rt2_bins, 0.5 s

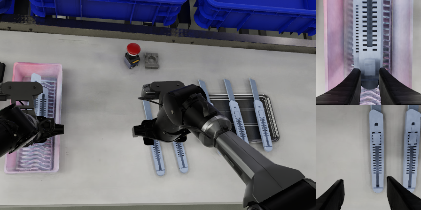R 298 -168 104, 10 8 -99, 9 -99 -8, 46. L 333 110 87, 38 0 -93, -2 -100 0, 21. Camera 5 0 875, 43 -20 -88, -10 -98 18

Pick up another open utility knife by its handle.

0 128 128 128 127 128 127 135 128 128 128 128 128 128 255
